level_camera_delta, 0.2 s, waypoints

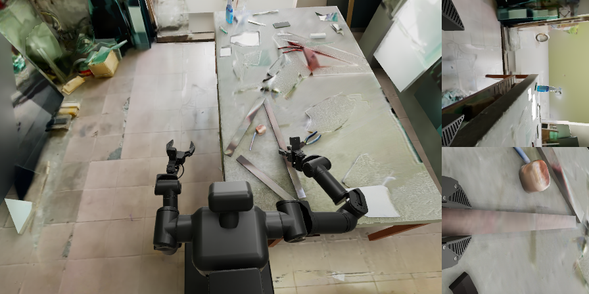R 382 1286 743, -12 71 69, 98 0 18, 40. L -247 1213 771, 9 24 97, 100 2 -9, 108. Camera 1316, -1 86 51, 100 1 0

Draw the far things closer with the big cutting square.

R497511503499501500460
